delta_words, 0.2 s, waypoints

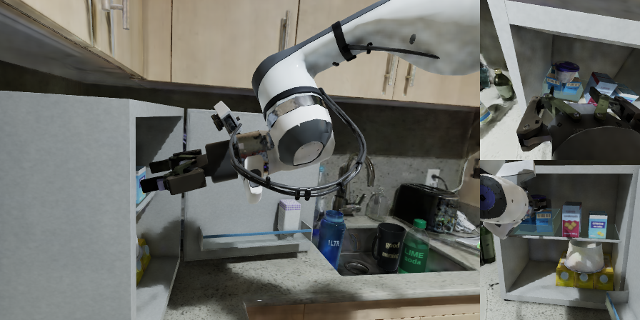R -162 118 459, -96 23 -15, -18 -12 98, 87. Camera 489, 1 17 99, 100 -6 0

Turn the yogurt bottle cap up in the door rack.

R right 39 down 7 away 22 tipaway 6 cw 1 tipright 7 open 1
